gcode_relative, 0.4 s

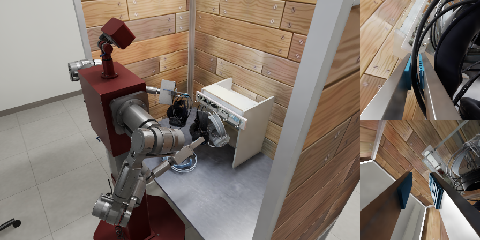R 304 -211 340, 95 -4 30, 25 68 -69, 27. L 503 158 350, 77 -62 -15, -44 -34 -83, 8. Camera -288 -869 1057, 48 67 -56, 81 -58 0

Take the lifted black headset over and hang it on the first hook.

T1 G91 G1 X0.0 Y0.0 Z0.0 A0.0 B0.0 C0.0 S27.7
T2 G91 G1 X21.8 Y-0.5 Z-3.7 A0.4 B1.4 C0.3 S0.0
